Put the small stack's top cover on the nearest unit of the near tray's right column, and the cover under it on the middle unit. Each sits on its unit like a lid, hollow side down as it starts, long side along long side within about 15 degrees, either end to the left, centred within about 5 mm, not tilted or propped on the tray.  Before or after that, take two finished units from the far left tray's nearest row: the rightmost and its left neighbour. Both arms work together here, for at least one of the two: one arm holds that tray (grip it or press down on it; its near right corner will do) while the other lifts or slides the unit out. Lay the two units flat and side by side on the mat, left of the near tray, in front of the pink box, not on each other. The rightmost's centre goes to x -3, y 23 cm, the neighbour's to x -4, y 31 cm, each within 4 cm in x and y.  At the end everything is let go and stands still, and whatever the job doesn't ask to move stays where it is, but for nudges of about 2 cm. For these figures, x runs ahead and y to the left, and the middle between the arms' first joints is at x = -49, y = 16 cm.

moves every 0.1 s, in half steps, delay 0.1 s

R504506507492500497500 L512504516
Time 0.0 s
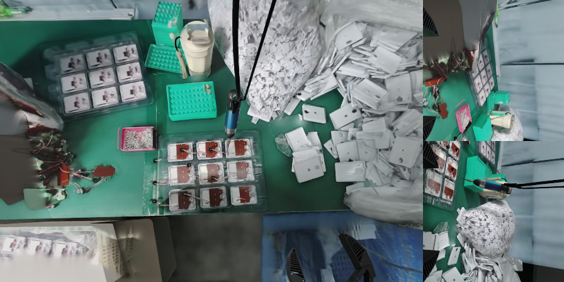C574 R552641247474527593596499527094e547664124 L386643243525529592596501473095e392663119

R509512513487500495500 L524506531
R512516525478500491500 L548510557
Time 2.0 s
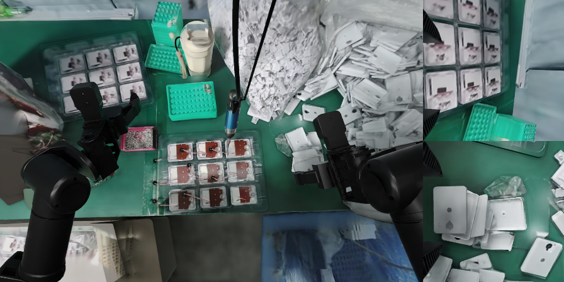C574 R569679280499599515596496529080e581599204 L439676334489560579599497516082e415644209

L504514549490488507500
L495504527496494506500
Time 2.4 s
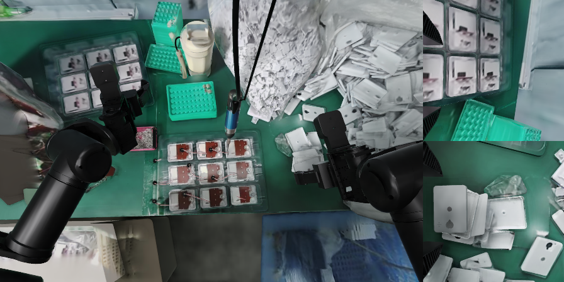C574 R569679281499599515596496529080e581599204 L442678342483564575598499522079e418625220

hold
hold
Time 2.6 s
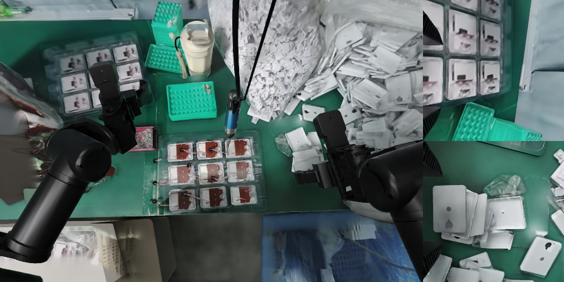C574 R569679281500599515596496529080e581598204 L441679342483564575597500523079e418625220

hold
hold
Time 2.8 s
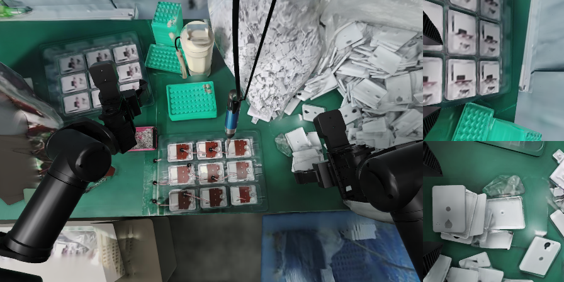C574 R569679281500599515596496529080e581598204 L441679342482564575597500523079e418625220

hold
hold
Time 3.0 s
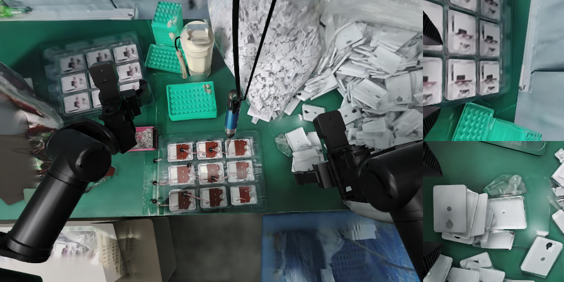C574 R569679281500599515596496529080e581598204 L441679342482564575597500523079e418625220

hold
hold
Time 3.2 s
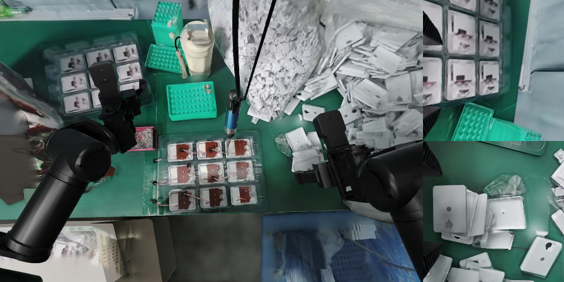C574 R569679281500599515596496529080e581598204 L441679342482564575597500523079e418624220

R499518503501500502495 L507506496507504501500
R498534505503498501495 L513510494513506503500
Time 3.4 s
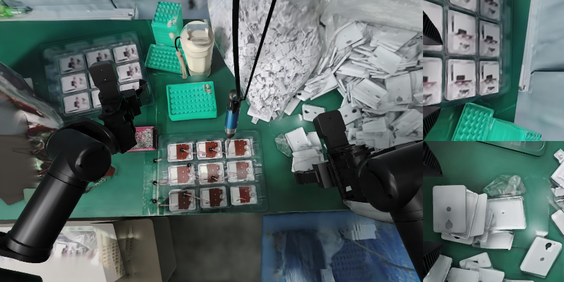C574 R569680281499599516596496529080e581598204 L442678342483563575598500522079e418625220

R503540501499498498492 L516528488515508504500
R502534499499498498492 L521532488520508504500
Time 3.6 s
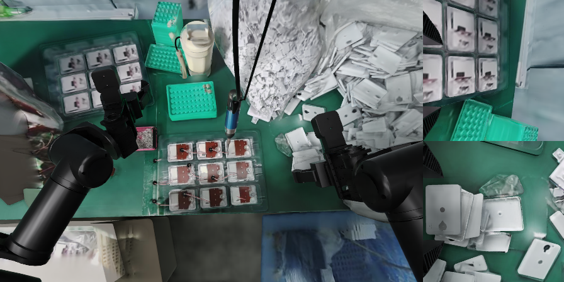C574 R569683282499599516595496529076e581599204 L443679342484559579598500520079e416630218

R501520502500500500492 L514536488513506503500
R500514500500500500492e497492504 L506534490
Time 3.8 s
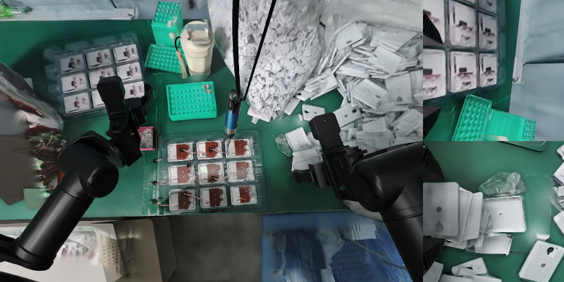C574 R569686282499599516595496530071e581600204 L445682341486554583598499518079e414634216

R501508502499500498494e497486504 L499516498e499496503
R504502500 L499516498e498492505
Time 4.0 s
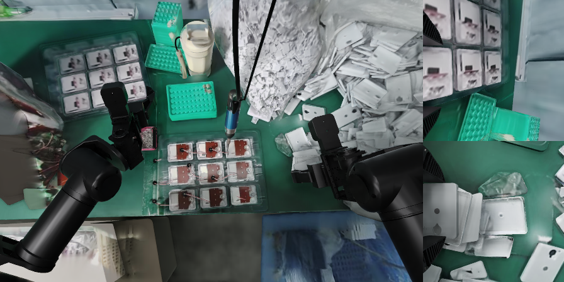C574 R569687282498599516595497530067e580599204 L446684341487553584599499517079e414635215

R504502500 L495512498
R504502498 L494502501
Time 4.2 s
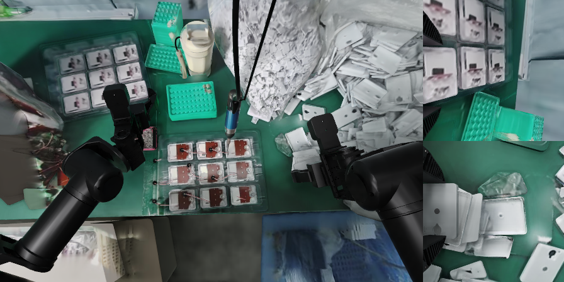C574 R569687282499599516595496530066e580598205 L446686340486553584599499517079e414635215

R504502498
hold
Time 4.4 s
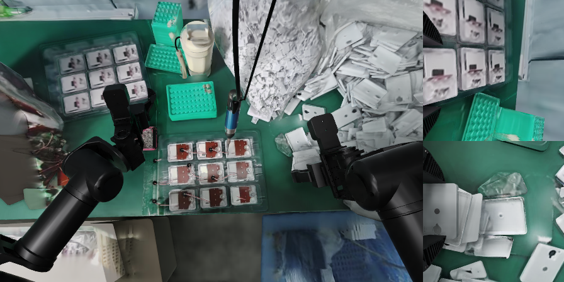C574 R569687282499599516595496530066e580598205 L446686340486553584599500517079e414635215

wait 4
R502498499 L507500501
R499496498 L515500504
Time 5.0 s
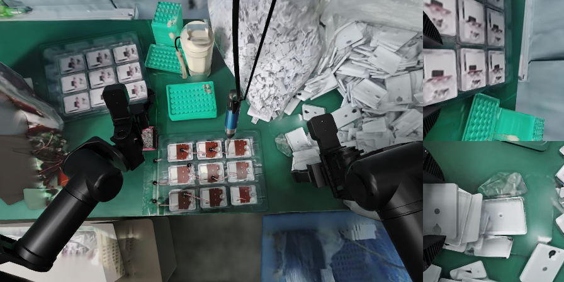C574 R569687282499599516595496530066e580598205 L445686340486553584599500517079e414635215

R500496500500500500512 L520500504
R502498499501500502512 L517498503
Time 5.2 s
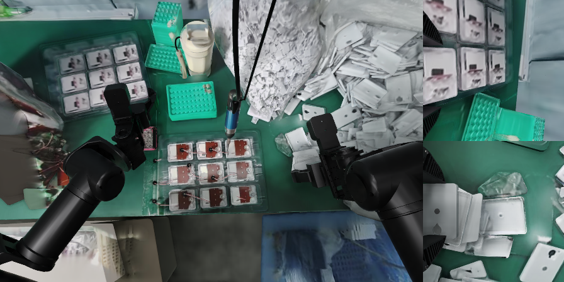C574 R569687282500599516595496530067e580598205 L446686341486553583599500517079e416634216

R502502499501500502510 L504500500
R500504500501500502505 L502500499
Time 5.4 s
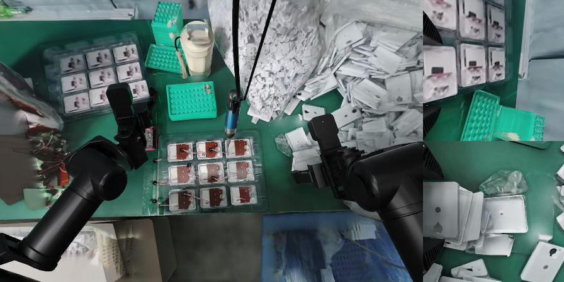C574 R570687282500599516595495530075e580598204 L447686341486553583599500517079e417633216

R496506500e497488504 L499502498
R497504499e496486504 L496504497
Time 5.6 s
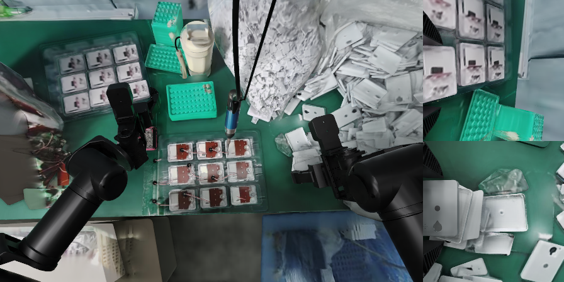C574 R570688282499599517595496530077e581598204 L447686341486553584599499517079e417633216

L499504498
R494496501 Le497492504
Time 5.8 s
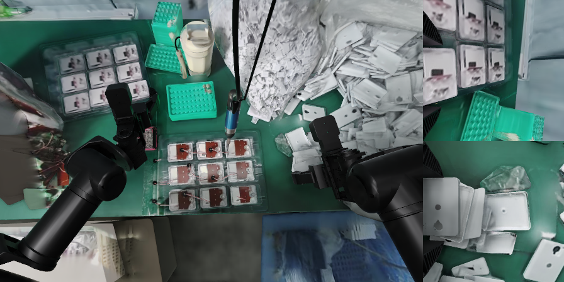C574 R571688282500599516595495529078e581597204 L447686341486553584599500517079e416634216

R492496502 Le497492504
R490496503
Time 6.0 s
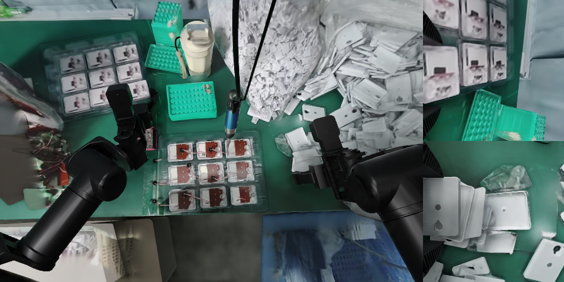C574 R571688282500599516595495529078e581597204 L447686341486553583599499517079e416633216

R494498501
R496498502 L501502497
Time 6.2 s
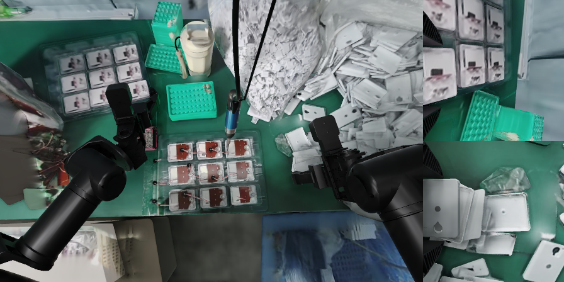C574 R570688282499599516595496530078e581597204 L447686341486553584599500517079e416633216

hold
hold
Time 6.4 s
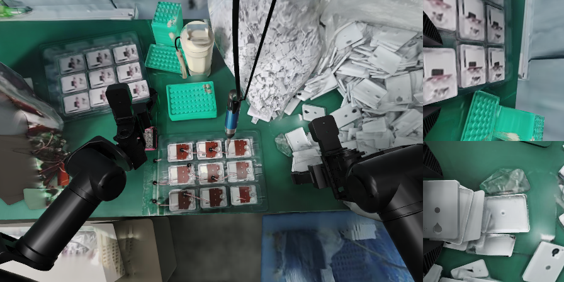C574 R570688282499599516595496530078e581597204 L447686341486553584599500517079e416633216

hold
hold
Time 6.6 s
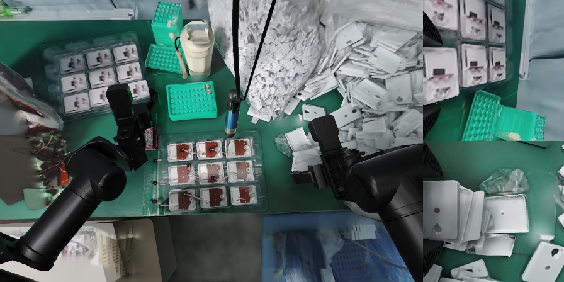C574 R570688282499599516595496530078e581597204 L447686341486553584599500517079e416633216

hold
hold
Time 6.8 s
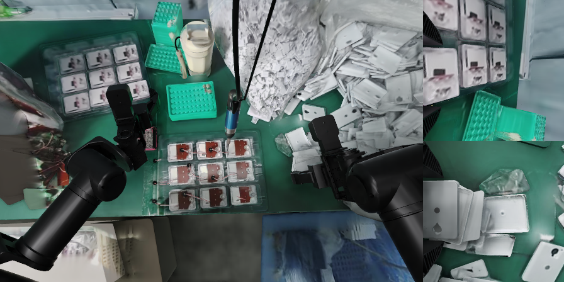C574 R570688282499599516595496530078e581597204 L447686341486553584599500517079e416633216

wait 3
R500500500500502500495 L500500500500500500495
R500500500500502500495 L500500500500500500495
R499502498498500501492 L500500500500500500492
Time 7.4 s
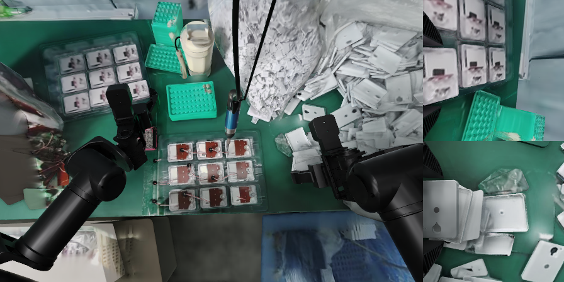C574 R570687282499599517596496529076e580597204 L447686341486553584599500517077e415633216

R499502498497500499492 L500500500500500500492
R501502497499500498492 L500500500500500500492
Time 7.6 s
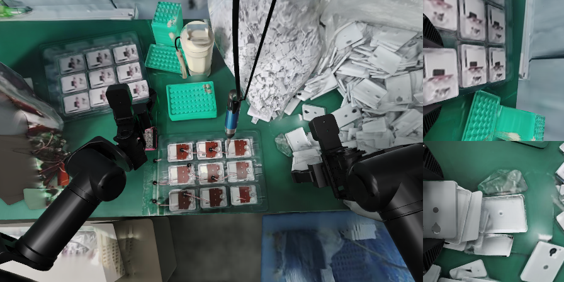C574 R569687282499599516596497529072e580597205 L447686341486553584599500517073e415633216

R501502497500500500492 L500502500500500500492
R502502499500500500493 L500502500500500500495
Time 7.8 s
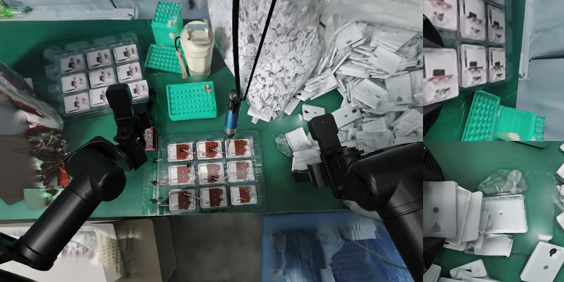C574 R569687282499599516595496530070e580597205 L447686341486553584599500517073e415633216

R504502498500500500494 L500500500500500500495
R504502498500500500495 L502500499500500500506
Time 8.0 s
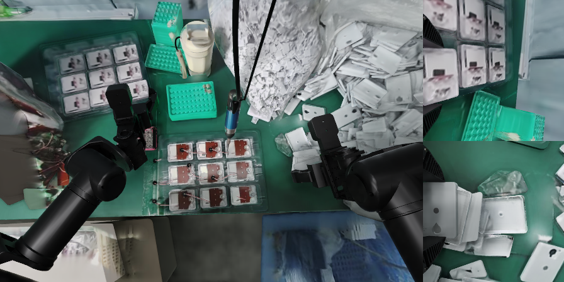C574 R569687282499599516595496530068e580597205 L447686341486553584599500517073e415633216

R504504498500500500495
R504504498499502498506
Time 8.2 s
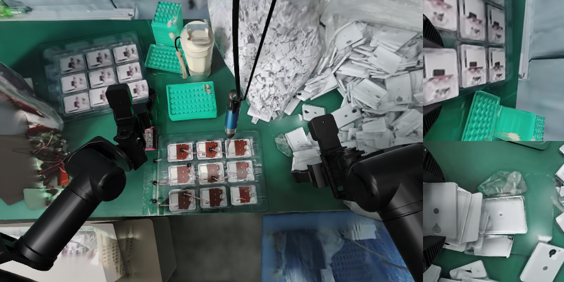C574 R569687282498599516595496530068e580597205 L447686341486553584599500517073e415633216

R504504498
R504504498
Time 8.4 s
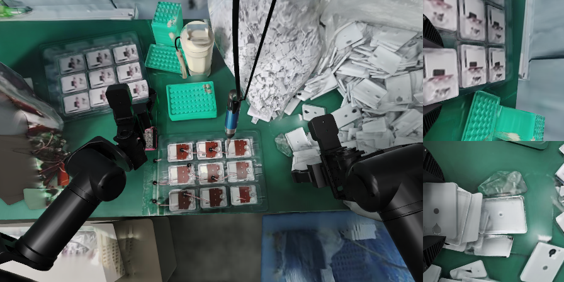C574 R569687282499599517596496529067e580597205 L447686341486553584599500517073e415633216

R504504498
R504504498
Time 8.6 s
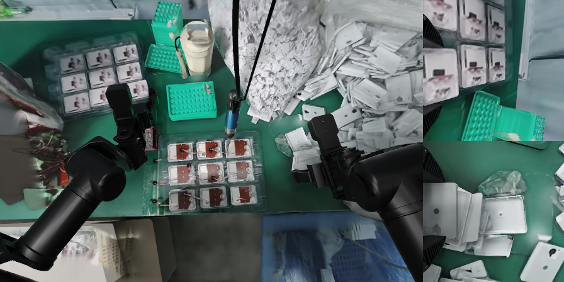C574 R569687282499599517596496529067e580597205 L447686341486553584599500517073e415633216

R504504498
R504504498
R504504498
R505502497
R505500497
R504500498500500500514
R504500498500500500512
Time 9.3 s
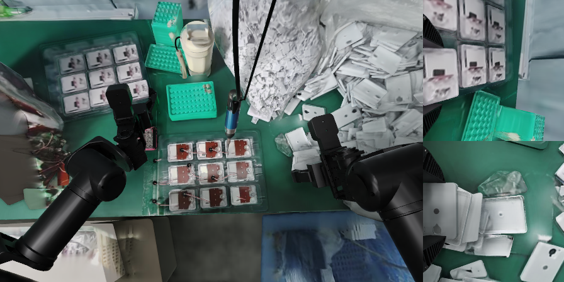C574 R569687282499599517596496529068e580597205 L447686341486553584599500517073e415633216

R504500498498500501509
hold
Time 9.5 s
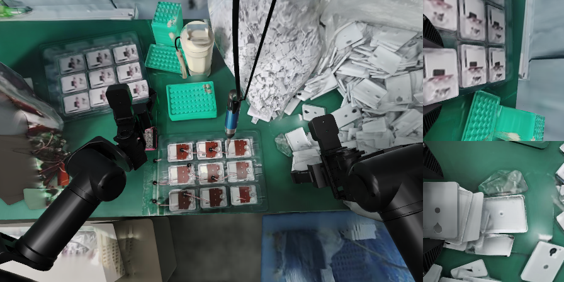C574 R569687282499599516596496529077e580597205 L447686341486553584599500517073e415633216

hold
hold
